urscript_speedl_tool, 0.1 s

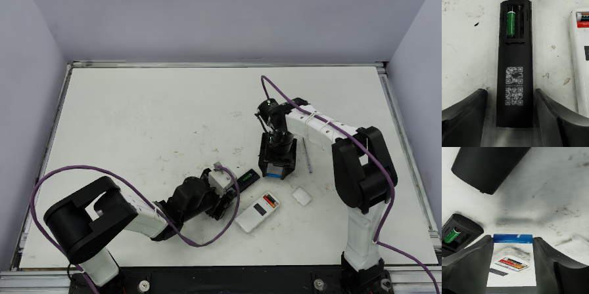R 153 916 462, 0 100 1, 99 1 -16, 43. L 6 928 399, 67 46 58, 65 1 -76, 56. Camera 947, 0 86 51, 100 0 0

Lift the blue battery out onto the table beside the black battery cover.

speedl(in_tool([0.022, 0.031, 0.048, -0.02, 0.03, 0.45]), a=5) # right
rq_move(163) # right
speedl(in_tool([0.005, -0.003, 0.021, 0.00, 0.00, 0.00]), a=5) # left
rq_move(96) # left
